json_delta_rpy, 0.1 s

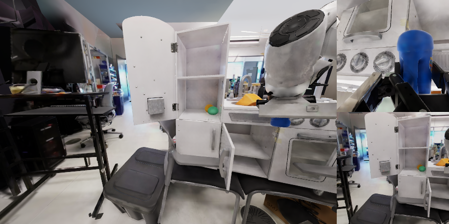R 569 -177 256, 31 -69 -65, 85 51 -13, 47. Camera 313 370 380, 92 -30 -24, -31 -95 -3

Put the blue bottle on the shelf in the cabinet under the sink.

{"arm": {"position": {"x": 1.1, "y": 0.3, "z": -11.9}, "rotation": {"roll": -0.1, "pitch": 0.0, "yaw": 0.2}, "grip": 0.34}}
